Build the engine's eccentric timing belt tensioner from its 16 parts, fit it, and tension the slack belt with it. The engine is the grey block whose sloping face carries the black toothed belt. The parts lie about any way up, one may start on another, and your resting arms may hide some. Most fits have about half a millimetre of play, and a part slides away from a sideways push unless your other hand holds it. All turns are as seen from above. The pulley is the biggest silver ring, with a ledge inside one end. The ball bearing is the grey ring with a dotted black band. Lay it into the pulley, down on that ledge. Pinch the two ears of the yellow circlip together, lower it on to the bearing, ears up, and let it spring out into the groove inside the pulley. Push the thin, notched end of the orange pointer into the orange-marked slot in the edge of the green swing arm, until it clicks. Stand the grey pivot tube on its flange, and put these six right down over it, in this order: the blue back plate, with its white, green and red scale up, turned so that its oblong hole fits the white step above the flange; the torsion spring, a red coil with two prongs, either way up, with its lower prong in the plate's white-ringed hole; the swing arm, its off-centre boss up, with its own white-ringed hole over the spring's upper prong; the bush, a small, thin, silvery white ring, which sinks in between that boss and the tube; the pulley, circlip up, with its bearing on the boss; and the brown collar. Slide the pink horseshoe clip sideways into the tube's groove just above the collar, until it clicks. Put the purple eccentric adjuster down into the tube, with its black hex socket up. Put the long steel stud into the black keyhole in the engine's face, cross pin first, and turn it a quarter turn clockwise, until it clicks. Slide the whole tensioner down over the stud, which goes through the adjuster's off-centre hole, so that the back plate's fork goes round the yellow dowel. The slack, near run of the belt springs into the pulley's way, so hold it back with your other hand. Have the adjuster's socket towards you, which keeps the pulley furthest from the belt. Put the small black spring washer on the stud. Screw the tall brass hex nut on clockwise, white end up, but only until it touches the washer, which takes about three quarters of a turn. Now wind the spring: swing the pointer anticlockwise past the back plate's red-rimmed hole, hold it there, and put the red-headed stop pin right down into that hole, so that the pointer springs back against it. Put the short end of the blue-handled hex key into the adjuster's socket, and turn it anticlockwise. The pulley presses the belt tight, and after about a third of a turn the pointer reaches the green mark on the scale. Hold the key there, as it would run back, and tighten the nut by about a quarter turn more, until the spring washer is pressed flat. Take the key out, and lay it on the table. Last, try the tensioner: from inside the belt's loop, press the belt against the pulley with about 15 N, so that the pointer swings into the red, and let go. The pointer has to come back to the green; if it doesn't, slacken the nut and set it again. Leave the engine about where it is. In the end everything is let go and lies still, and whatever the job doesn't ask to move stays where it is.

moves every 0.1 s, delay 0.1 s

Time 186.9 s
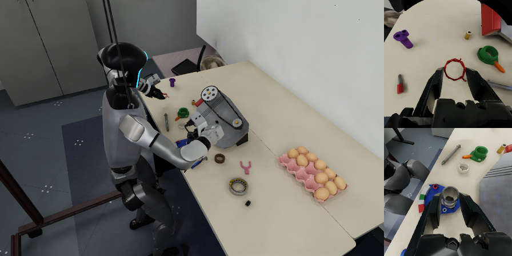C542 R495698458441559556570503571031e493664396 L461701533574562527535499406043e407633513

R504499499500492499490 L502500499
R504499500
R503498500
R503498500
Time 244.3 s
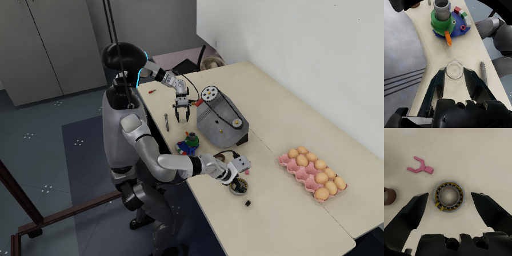C542 R543702398560575528539503408080e478648372 L488704484506577436400501491035e443649517

R502497501 L519471454491502499490
R502497500 L519471457490498499490
R502498500 L516474464489495499490
R502497501 L514476470489494500490
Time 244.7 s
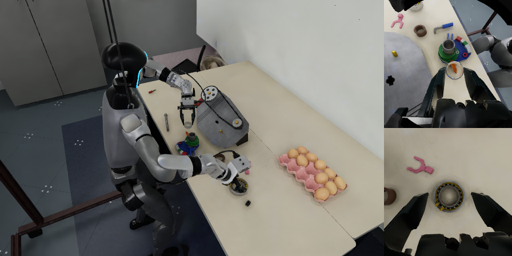C542 R543702398560575528539503408080e478648372 L494696469505571430400501493035e449647514

R502497500 L510486478492495500490
R502497501 L507494482495497499490
R502497501 L504497490497499499490e502507498
R502497500 L502497495e500505499
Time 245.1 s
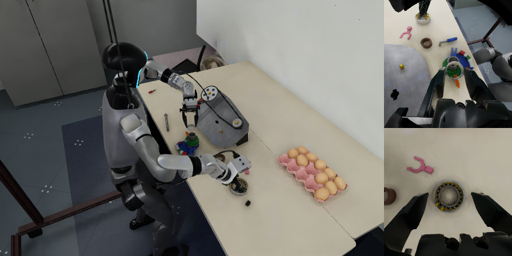C542 R542702398560575528539503408080e478648372 L497693462509565425401499488035e452648512

R502498500 L502496498
R502497501 L502495498
R502497500 L502495498
R502497500 L502496499
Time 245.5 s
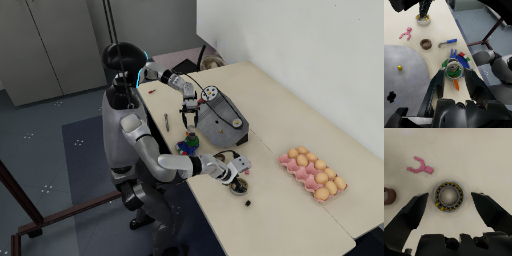C542 R542702398560575528539503408080e478648372 L497693461509564424401498487035e452649512

R502497500 L502495498
R502497500 L502495498
R502497500 L502495498
R502498500 L502495498
R501498501 L502495498
L502495498
L502496498
L501497499
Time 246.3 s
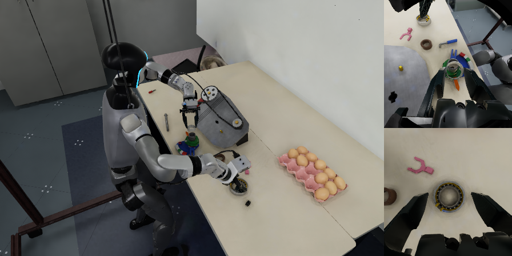C542 R543702398560575528539503408080e478648372 L497692461509564424401499487035e452649512

L501498499
hold
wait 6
L500502495
L500503490
